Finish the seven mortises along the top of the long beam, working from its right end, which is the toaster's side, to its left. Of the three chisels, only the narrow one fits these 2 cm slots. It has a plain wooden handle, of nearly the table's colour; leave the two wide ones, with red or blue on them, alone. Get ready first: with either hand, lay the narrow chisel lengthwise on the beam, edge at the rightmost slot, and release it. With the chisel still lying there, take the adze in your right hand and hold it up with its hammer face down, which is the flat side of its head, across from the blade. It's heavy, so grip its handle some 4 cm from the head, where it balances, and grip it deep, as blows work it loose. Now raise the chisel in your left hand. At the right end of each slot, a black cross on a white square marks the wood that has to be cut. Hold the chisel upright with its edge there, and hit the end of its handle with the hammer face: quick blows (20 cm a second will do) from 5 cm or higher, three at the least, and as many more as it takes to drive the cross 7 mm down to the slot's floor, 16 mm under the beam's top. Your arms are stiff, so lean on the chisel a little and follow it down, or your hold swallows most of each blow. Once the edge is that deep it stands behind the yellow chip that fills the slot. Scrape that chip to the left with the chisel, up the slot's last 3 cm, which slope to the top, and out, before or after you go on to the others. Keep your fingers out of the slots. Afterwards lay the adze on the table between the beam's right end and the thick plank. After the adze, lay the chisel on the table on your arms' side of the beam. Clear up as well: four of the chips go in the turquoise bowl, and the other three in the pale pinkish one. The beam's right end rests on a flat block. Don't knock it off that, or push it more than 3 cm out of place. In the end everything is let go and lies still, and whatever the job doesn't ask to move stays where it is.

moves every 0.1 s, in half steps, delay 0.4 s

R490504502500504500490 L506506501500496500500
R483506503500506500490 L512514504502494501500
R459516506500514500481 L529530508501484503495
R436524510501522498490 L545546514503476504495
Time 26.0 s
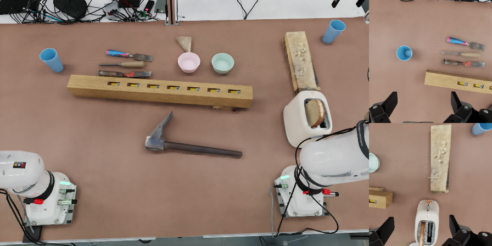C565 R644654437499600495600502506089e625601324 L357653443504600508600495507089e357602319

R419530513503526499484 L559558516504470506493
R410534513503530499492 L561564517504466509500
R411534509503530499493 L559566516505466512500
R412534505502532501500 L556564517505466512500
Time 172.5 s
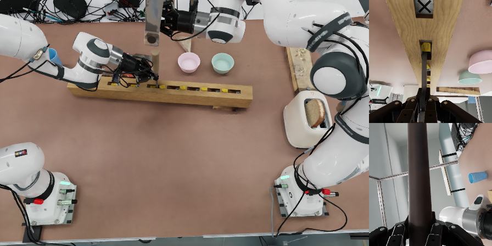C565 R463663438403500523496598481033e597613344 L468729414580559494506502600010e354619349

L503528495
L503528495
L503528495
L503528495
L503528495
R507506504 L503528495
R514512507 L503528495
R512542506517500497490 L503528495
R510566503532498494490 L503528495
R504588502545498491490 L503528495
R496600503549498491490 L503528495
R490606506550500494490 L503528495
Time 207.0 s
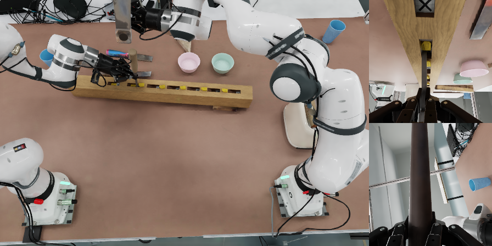C565 R436665444405507530501598480033e577631351 L444729415583556496505500600010e347614342

R500502504 L505520503
R500502504 L505520503
R500500504 L505520503
L505520503
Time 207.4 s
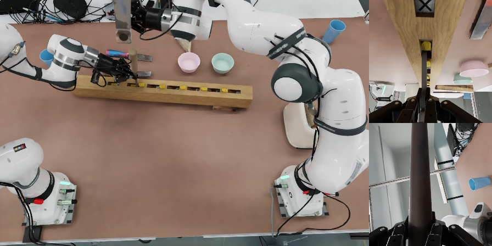C565 R436664443405507530501598480033e578630351 L444729415583556496505500600010e347614342

L505520503
L505520503
R495500502 L500514504
R492500503 L493506505501502503491
R486498502 L483502507
R480498503 L471498508500502504491
R474498503502502501490 L460498509
R467498503 L448496510
R462498505502504501490 L440490508502502505491
R459498506 L437484504502504505491
R458500508501506503490 L440478499501506507491
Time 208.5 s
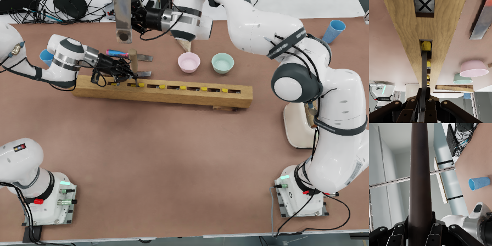C565 R436665443405507530501598479033e577631351 L444729416583555496505501600010e347614342

R459500511501504503490 L444474492499506506491
R459500511501506503490 L446478491499506506491
R461500511503506504490 L444482492498504508491
R461500511503506504490 L454482490498504508490
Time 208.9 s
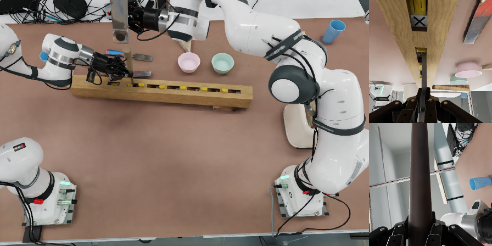C565 R433664443405507531501598479033e576632350 L438729418583555498503500600010e345613341

R461498511503504504490 L462482490500504509490
R461498511503504504490 L472464488500504509490
R461498511503504504490 L478446486498504508490
R461500510504506502490 L462446492500504513490
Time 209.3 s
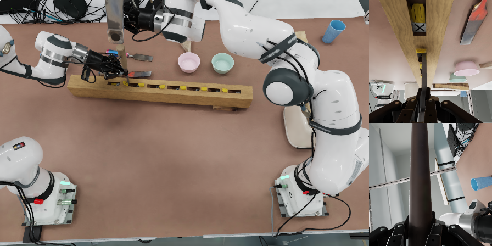C565 R429664443405507532500598479033e573635351 L433727419584554497503500600010e345612338

R461500507 L449454494499502520490
R468502506 L453468492499502520490
R468502506 L454490488497502519490
R472502506 L456506485495502518490
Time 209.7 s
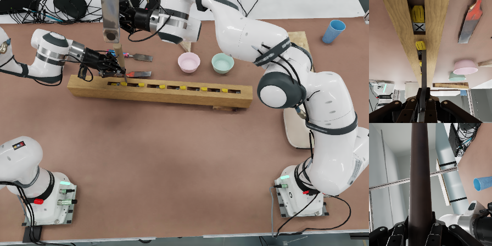C565 R426663443406506533498598479033e570639351 L431723419584555498504498600010e346610335

R474502507 L457516483494502517490
R477502506 L464514486493502514490
R479502505 L472514488494502512490
R480502503 L481516488493502510490
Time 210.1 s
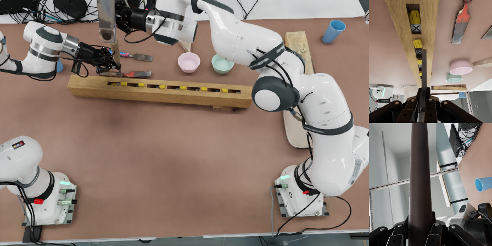C565 R423663443406505534498598479033e567643350 L426719421580560500504496600010e349607330

R483504503 L488518489494502508490
R483504503 L490522488495500506490
R484504501 L493524492493500505490
R484504501 L496522494494502504490
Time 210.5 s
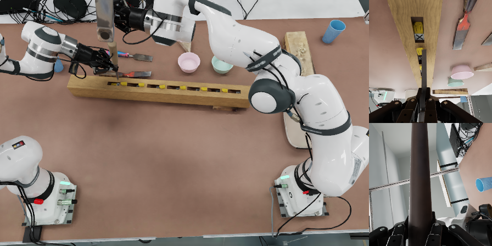C565 R422663444406505534498598479033e565645350 L423721420578562499505496600010e349607330

R484502501 L497516496494502504490
R488500501 L496510498496502504491
R494496504 L496508498496502504491
R500494504 L496504500496502504491
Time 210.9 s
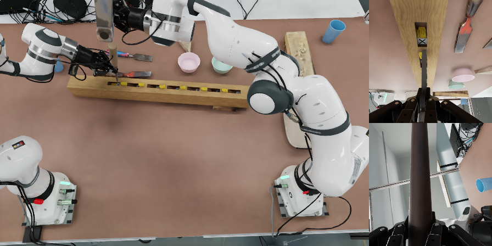C565 R421663444406505534498598479033e564647350 L422724419578563499504497600010e349607330

R504492506 L494504499496502504491
R504494504 L496504500
R504498500
R504502497 L501498503
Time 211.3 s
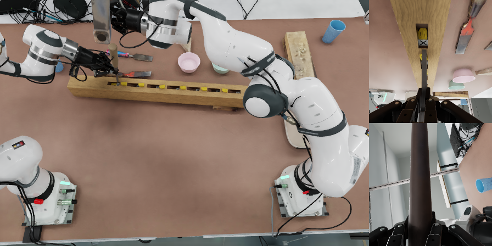C565 R418664444406505535498598481033e562650349 L423725419578563498504498600010e348607331

R502504496 L503496504
R502504496 L503496504
R502504496
R502504496
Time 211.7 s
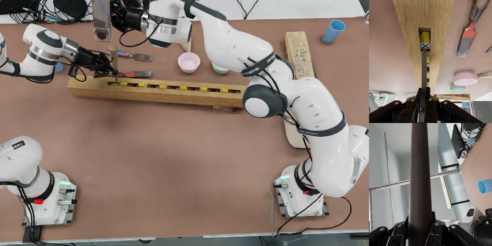C565 R419663445407504535497598481033e562650350 L422726418576564497505499600010e348607331

R502504496
R502504496
hold
hold
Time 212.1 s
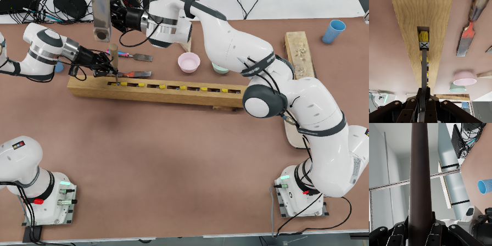C565 R419663445407504535497598481033e562650350 L422725419576564497504500600010e348607331

R503496499
R503494499
R503494499
R503494499
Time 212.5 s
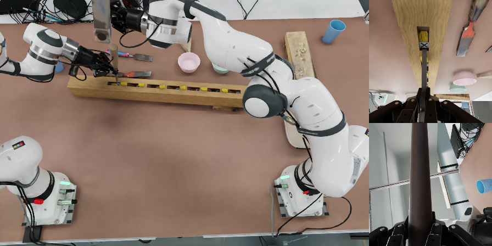C565 R419664444407505535498598481033e562650350 L422725419577564497504500600010e348608332

hold
hold
hold
hold
hold
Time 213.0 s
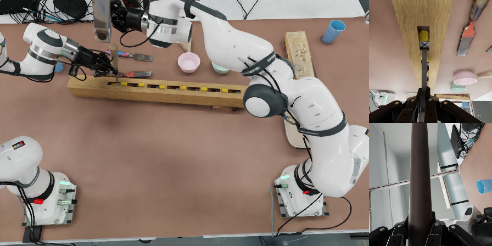C565 R419663444407505535498598481033e562650350 L422725419577564496505500600010e348608332

hold
hold
hold
L500506500
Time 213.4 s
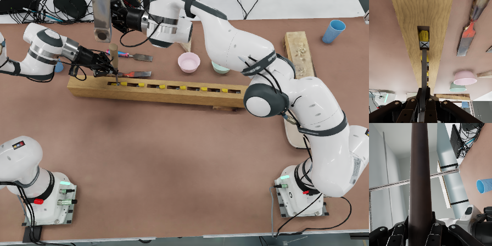C565 R419663444406505535498598480033e562649350 L422725419577564496505500600010e348608332

L501514498501500498491
L501520498499500497491
L504528497
L504532497500502496491
L505534498
L506528501502502496491
L505528503
L505528503501500498491
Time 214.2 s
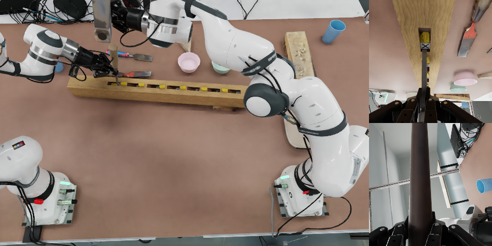C565 R419663444406505535498598481033e562649350 L422727418577563496504501600010e347608333

L506534501
L506534501
L506534501
L504534500
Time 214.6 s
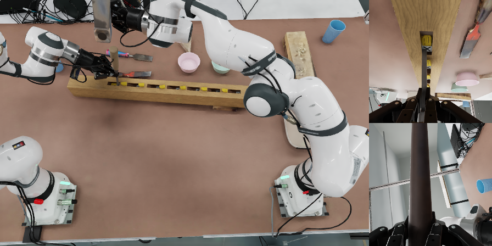C565 R419663444406505535498598481033e562649350 L422728418578562495505502600010e345610335

L504534500
L504534500
L504534500
L504534500
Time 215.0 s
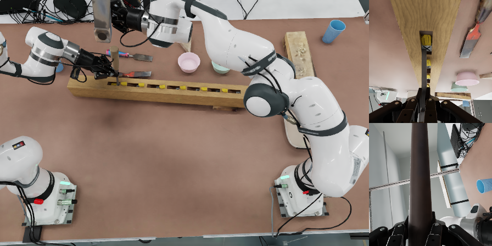C565 R419663444406505535498598481033e563649350 L423728418579561494505503600010e345610335

L504534500
R505502512502500505490 L504534500
R512504524504500511490 L503534499
R512534524519498503490 L503534499
R510568521533498492490 L503534499
R504598511542500483490 L503534499
R498614499546500481490 L503534499
R496616491548498480490 L503534499
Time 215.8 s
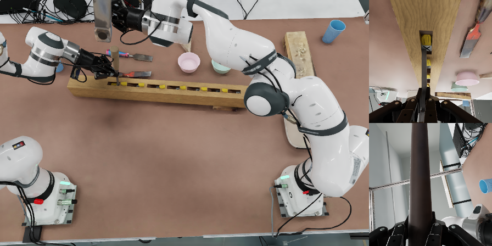C565 R420663445406501535495598483033e563649351 L423728418579561494505503600010e345610335

R496614491549498478490 L503534499
R498534495519498489490 L503534499
R502478496492498494490 L502530501
R504442496470498501490 L503530499
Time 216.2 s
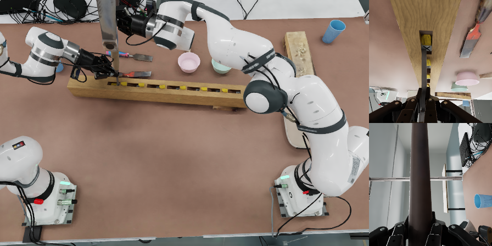C565 R421674448407499536501600505033e564652353 L423728418579561494505503600010e345610335

R503404495457498505490 L503530499
R499420493448498510490 L503530499
R496450489446498513490 L503530499
R495518488477498502490 L503530499
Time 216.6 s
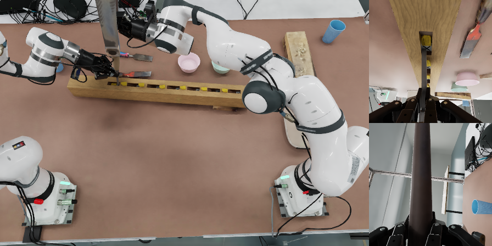C565 R421675448406496535501599513033e564653354 L423729418579561494505503600010e345610336

R493578492508500488490 L503530499
R496616496531500480490 L503530499
R496630498543500477490 L503530499
R498628499548498477490 L503530499
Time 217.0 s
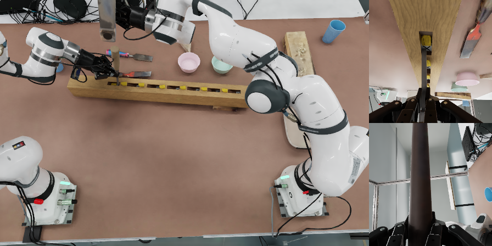C565 R421661448406497535493599491033e564650352 L423729418579561494505503600010e345610336

R502620501549498478490 L503530499
R504534502518500491490 L503530499
R504478500491500495490 L503528499
R505446498469500500490 L501526498
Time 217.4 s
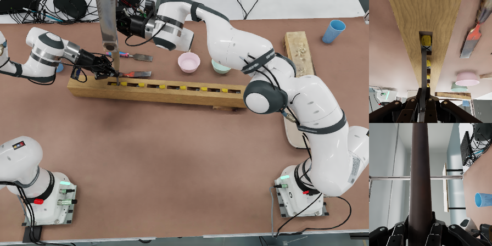C565 R420674447406499535501600505033e564652353 L423729418579561494505503600010e345610336

R504414496455498504490 L501526498
R501434494448498510490 L501526498
R498466490446498513490 L501526498
R494532490478500500490 L501526498
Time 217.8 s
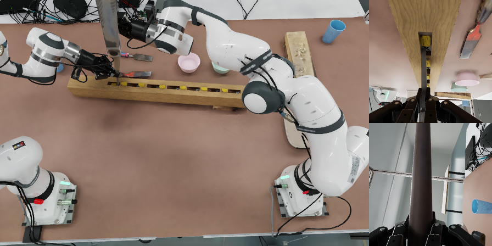C565 R420676448406496535501599513033e564653354 L423729418579561494505503600010e344611336

R495586493508500488490 L501526498
R497620496531500480490 L501526498
R497632496541500476490 L501526498
R499628497548498477490 L501526498
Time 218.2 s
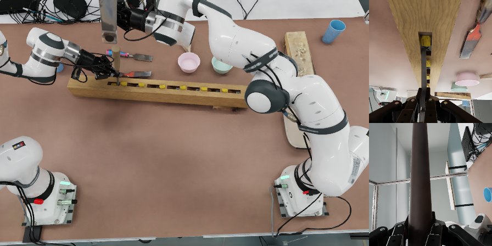C565 R421664448406496535493599491033e564650353 L423729418579561494505503600010e344611336

R500618500549498478490 L501526498
R503540499519498489490 L501524498
R505492498493500492490 L499522497
R505450498470500498490 L500518496
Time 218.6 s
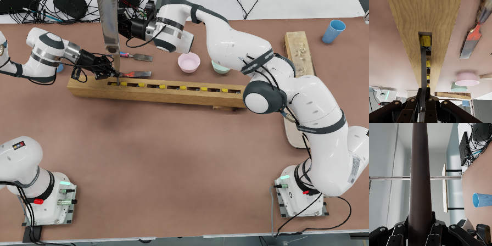C565 R420677447406499535500600505033e564653353 L423730418579561494505503600010e344611336

R504406496456498502490 L500518496
R501412494449498508490 L500518496
R498434490446498513490 L500518496
R496476489461498507490 L500518496
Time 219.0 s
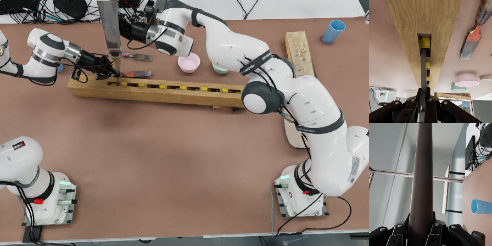C565 R420678448406495535500599513033e564654354 L423730418579561494505503600010e344611337

R496512491476498499490 L499518497
R496528496488498494490 L499518497
R496530498492500494490 L497518496
R496526496495500493490 L497518496
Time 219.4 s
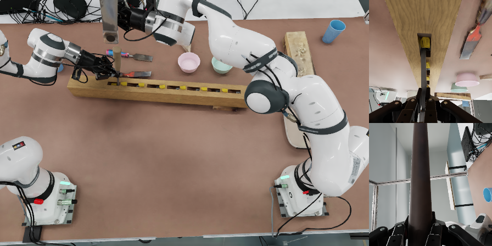C565 R421663448406497535492599490033e564650352 L423730418579561494505503600010e344611337

R496522496496500494490 L497518496
R496516496496498494490 L497518496
R494508495 L497518496
R496502498 L497518496
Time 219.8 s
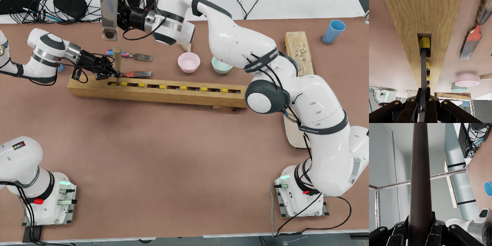C565 R421663448406498535491598484033e564649352 L423730418579561494505503600010e344611337

R498498499 L497518496
R501496503 L497518496
R502496505 L497518496
R502496505 L497518496
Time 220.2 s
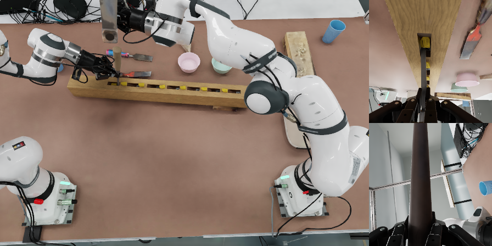C565 R421666447406501534494598482033e564650352 L423730418579561494505503600010e344611337

R500498504 L497518496
R501500503 L497518496
L497518496
L497518496
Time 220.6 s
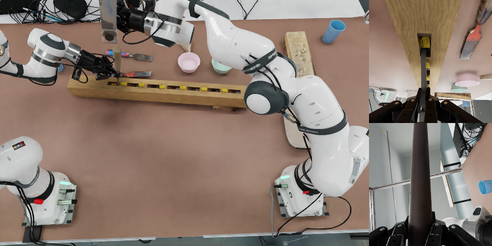C565 R421666447406501534494598481033e564650352 L423730418579561494505503600010e344611337

L497518496
L497518496
L497518496
L497518496
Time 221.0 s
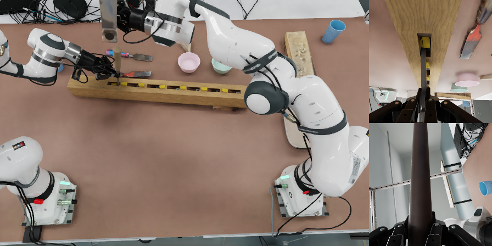C565 R421665447406501535494598482033e564650352 L423730418579561494505503600010e344611337

L497518496
L497518496
L497518496
R514498503 L491512500504500504490
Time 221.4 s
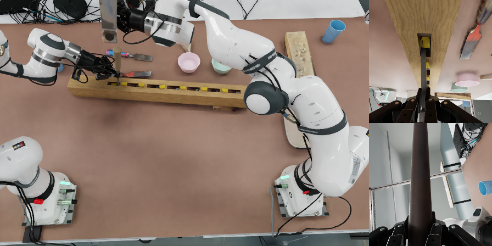C565 R421666447406501534495598482033e564650352 L423730418579561494505503600010e344611337

R528498503 L483506503504502509490
R557500507 L474504503506502510490
R586500508 L463500506505502512490
R598498505 L458498508505500512490
R611500498502498492490 L449496508505500512490
R615502484500498487490 L445496506504498511490
R611504471500496482490 L445494503504498511490
R609512461501492476490 L445488502503498508490
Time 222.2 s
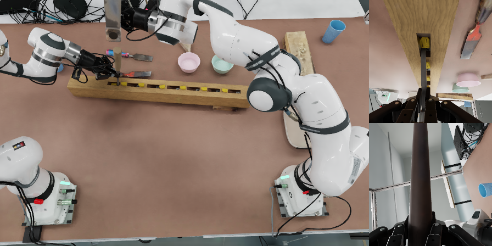C565 R425666450406500535494598482033e567646353 L423730418578562493507502600010e344611337

R609520457502490470490 L445484499503498508490
R608524456499490466490 L448480496502498505490
R612526460497490465490 L448476496502500505490
R616528465498492463490 L445474497504500506490
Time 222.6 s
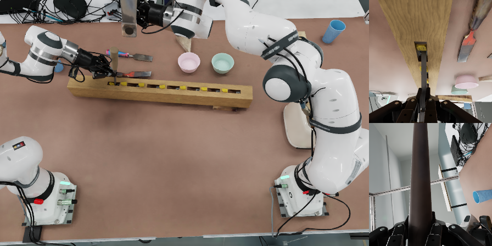C565 R440667455407505537499598482033e576635353 L419731420577563494507501600010e344611337

R617528467498494463490 L445474497504500506491
R622528472498496463490 L447478498504500506491
R624528471497496462490 L450482497503500508491
R622526472498496463490 L453484496503498508491
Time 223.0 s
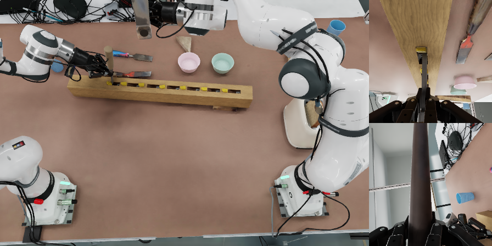C565 R453669454408520533515598484033e583625350 L415730420577563494507501600010e343610335

R623524470497496465490 L460476495503498508491
R623522470497494465490 L464466495504498506491
R621522469497494467490 L469458495502498505491
R623522470497494467490 L476450495502500505491
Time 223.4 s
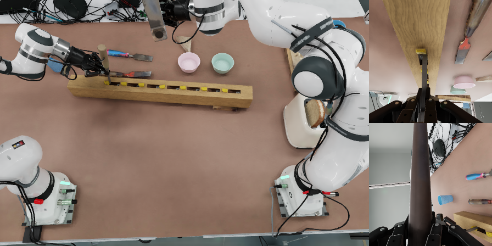C565 R467673454412536531533593485033e589619346 L411728420577563494507501600010e343610334

R624522471497496465490 L484442492
R621520469497496467490 L491440491
R621520469497496467490 L494448490
R622520468497496465490 L494460490
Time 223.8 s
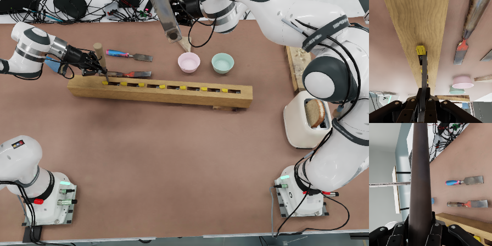C565 R481677455420551530550586487033e594614342 L408727421577564495506501600010e344609333

R619518468497496467490 L496468491
R619518468497496467490 L496474491
R619518468497496467490 L496476491
R616518469498496468490 L497480492
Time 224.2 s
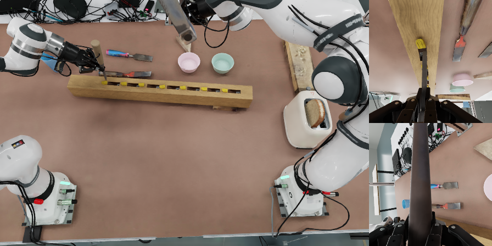C565 R496681455429565529565575489033e598610338 L407722421576565495508499600010e346607330

R616518469499496466490 L498484495
R616518469499496466490 L501492494
R612518469498496468490 L503498495
R612518469498494468490 L503504495
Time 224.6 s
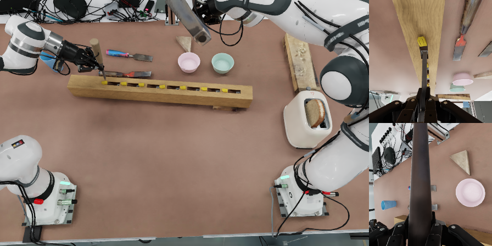C565 R511684455442577527577563490033e601608335 L407720421576565494507500600010e347606328

R615518468499494466490 L504504497
R612518469499494466490
R614516470498494468490 L502500505
R615518468498494468490 L504498506
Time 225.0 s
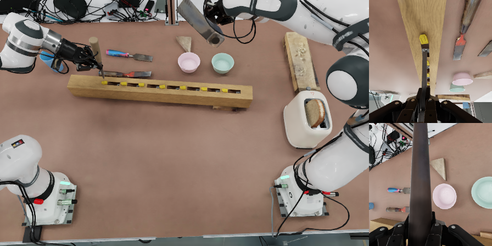C565 R525688456456586527587548491033e604606333 L406718420575566494507500600010e348605326

R612518469498494468490 L504498506
R615518468499494466490 L504500506
R615520468499492466490 L502500505
R500500500500500500490 L500500500
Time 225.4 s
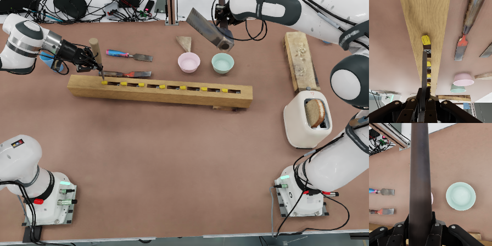C565 R540691456471592526595531493033e606605332 L406719419575566494507501600010e348605326

R500500500
R511500492
R505494487
R503490486
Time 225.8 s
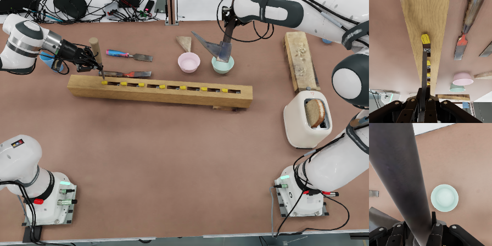C565 R547693457479594526597523492035e607605332 L407719419575565494506501600010e348605326

R503490486
R504492484
R505494485
R505494485
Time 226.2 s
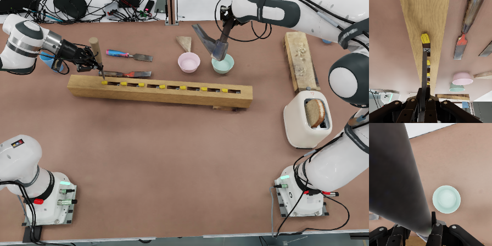C565 R546694458479594526597524491035e606606333 L407719419576565495506501600010e348605326

R505494485
R505492487
R505494487
R505496489
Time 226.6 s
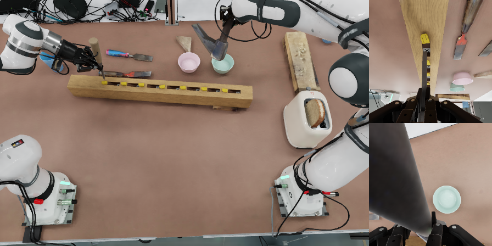C565 R546694458479594526597524491035e606606333 L407719419576565495507500600010e348605326

R505502491
R504504493
R502506496
hold
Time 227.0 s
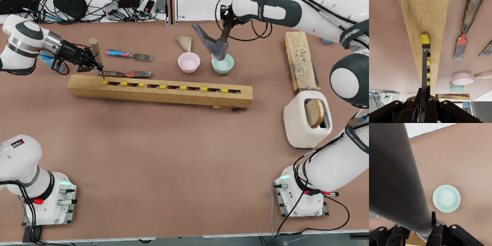C565 R546692457479594526597524492035e606605333 L407719419576565495507500600010e348605326

hold
R497498505
R497498505
R497498505
